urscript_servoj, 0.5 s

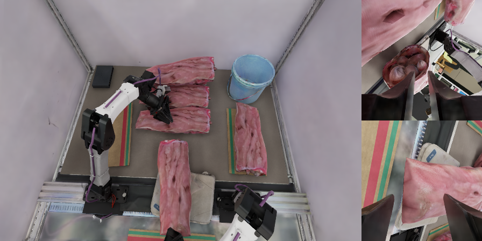R joints 140 104 82 -65 47 19, -163 -16 139, 43 58 -69, 71 26 66, 76. L joints -22 120 106 -68 51 -20, 315 26 167, -22 -75 -62, 0 -64 77, 21. Camera -110 -48 968, 47 2 -88, 4 -100 0
servoj([2.4414, 1.8216, 1.4335, -1.1313, 0.8243, 0.3395]) # right
rq_move(42) # right
servoj([-0.3925, 2.0923, 1.8486, -1.1828, 0.8891, -0.3511]) # left
rq_move(197) # left

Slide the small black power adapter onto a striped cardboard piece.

servoj([1.7568, 1.4907, 1.4210, -1.0194, 0.1412, 0.0231]) # right
rq_move(156) # right
servoj([-0.2081, 2.0227, 1.8163, -1.1858, 0.7804, -1.0502]) # left
rq_move(46) # left
